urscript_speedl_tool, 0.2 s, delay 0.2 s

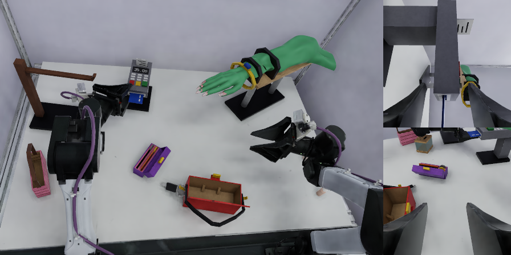R 318 654 456, -98 -3 20, 20 1 98, 50. L -89 733 658, 27 1 96, -1 -100 1, 55. Camera 859, 15 80 58, 98 -18 0

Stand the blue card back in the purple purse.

speedl(in_tool([0.000, 0.000, 0.000, 0.00, 0.00, 0.00]), a=5) # right
rq_move(110) # right
speedl(in_tool([-0.005, -0.003, -0.030, -0.02, -0.11, 0.00]), a=5) # left
rq_move(93) # left
